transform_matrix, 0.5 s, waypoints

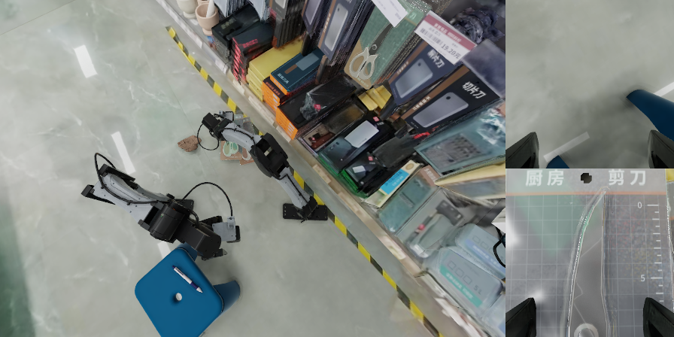R 387 56 24, 52 -8 -85, 3 -99 11, 70. L -133 13 255, -18 -42 -89, -95 -17 28, 72. Camera -108 -102 957, 31 4 -95, 5 -100 -3
right matrix: 0.856 0.033 0.517 0.387 0.084 -0.994 -0.076 0.056 0.511 0.109 -0.853 0.024; gripper: 0.070
left matrix: 0.265 -0.947 -0.183 -0.133 -0.890 -0.167 -0.424 0.013 0.371 0.275 -0.887 0.255; gripper: 0.072

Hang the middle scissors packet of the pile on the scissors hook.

right matrix: 0.863 0.035 0.504 0.385 0.095 -0.991 -0.095 0.052 0.496 0.130 -0.859 0.025; gripper: 0.072
left matrix: 0.266 -0.945 -0.190 -0.133 -0.881 -0.158 -0.447 0.014 0.392 0.287 -0.874 0.264
